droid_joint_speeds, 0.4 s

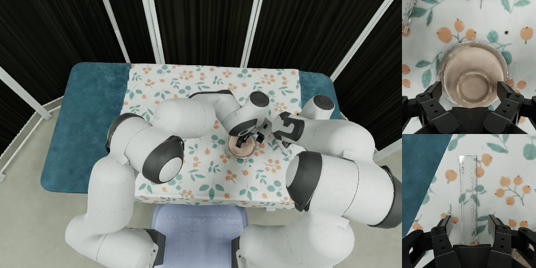R joints -17 8 0 -142 0 149 87, 458 -389 95, 0 0 -100, -53 85 0, 53. L joints -19 35 -25 -106 21 136 20, 473 -185 74, 0 0 -100, -86 51 0, 82. Camera -21 -13 1144, 43 2 -90, 6 -100 0

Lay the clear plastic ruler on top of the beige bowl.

[0.00, 0.23, -0.01, 0.01, 0.00, 0.22, 0.00, 0.38, 0.20, -0.35, -0.08, -0.29, -0.17, -0.01, 0.17, 0.04]
